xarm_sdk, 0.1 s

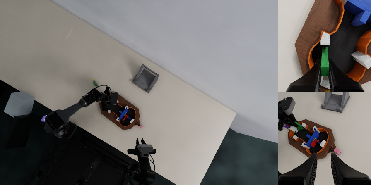R 225 -184 245, 50 48 -72, 42 -86 -28, 24. L 336 124 65, 3 -24 -97, -93 -36 6, 11. Camera 399 -84 1314, 7 5 -100, 50 -86 -1
right.set_servo_cartesian([224.5, -183.7, 244.6, -158.5, -39.2, 11.8])
right.set_gripper_position(204)
left.set_servo_cartesian([336.3, 124.3, 65.1, 176.5, -13.6, -67.9])
left.set_gripper_position(92)

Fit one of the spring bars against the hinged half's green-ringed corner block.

right.set_servo_cartesian([224.5, -183.8, 244.5, -158.5, -39.1, 11.8])
right.set_gripper_position(206)
left.set_servo_cartesian([336.4, 123.7, 62.3, 177.2, -11.0, -68.5])
left.set_gripper_position(0)
